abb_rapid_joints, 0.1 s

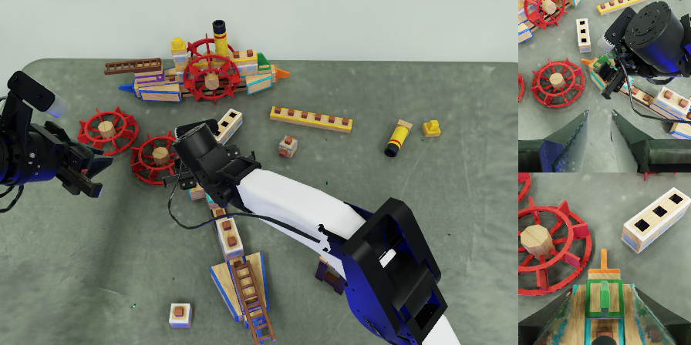R joints 46 136 111 -19 19 18, 486 99 70, 69 24 -68, 32 -95 -1, 45. L joints -4 76 81 -54 22 25, 345 211 267, 56 -42 -71, -60 -80 0, 17. Camera 5 -8 708, 58 0 -81, 1 -100 0
T_ROB_R: MoveAbsJ [45.6,136.0,111.2,-18.9,18.7,18.3], vmax, fine, tool0;
T_ROB_R: g_MoveTo 45.2;
T_ROB_L: MoveAbsJ [-4.4,75.5,80.5,-53.8,22.4,25.1], vmax, fine, tool0;
T_ROB_L: g_MoveTo 17.3;

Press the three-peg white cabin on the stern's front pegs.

T_ROB_R: MoveAbsJ [45.9,134.6,110.0,-20.1,18.9,18.6], vmax, fine, tool0;
T_ROB_R: g_MoveTo 46.4;
T_ROB_L: MoveAbsJ [-4.7,76.9,81.4,-53.1,22.2,24.8], vmax, fine, tool0;
T_ROB_L: g_MoveTo 57.3;
